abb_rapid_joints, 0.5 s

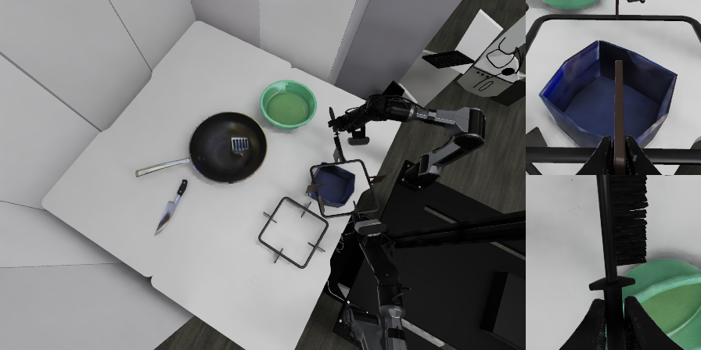R joints 10 92 -80 -7 62 -115, 372 -243 213, 32 -3 -95, 73 65 23, 11. L joints -72 62 -34 65 20 -73, 174 29 220, 52 -65 -56, -78 -63 1, 4. Camera 375 299 1095, 16 -26 -95, -86 -51 0
T_ROB_R: MoveAbsJ [10.5,92.1,-80.0,-7.1,62.2,-115.5], vmax, fine, tool0;
T_ROB_R: g_MoveTo 10.6;
T_ROB_L: MoveAbsJ [-71.6,62.3,-33.9,64.7,20.0,-72.7], vmax, fine, tool0;
T_ROB_L: g_MoveTo 4.0;

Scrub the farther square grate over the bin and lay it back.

T_ROB_R: MoveAbsJ [9.4,90.7,-77.9,-6.6,62.2,-115.8], vmax, fine, tool0;
T_ROB_R: g_MoveTo 0.0;
T_ROB_L: MoveAbsJ [-71.0,62.5,-33.6,64.9,21.1,-73.7], vmax, fine, tool0;
T_ROB_L: g_MoveTo 0.2;
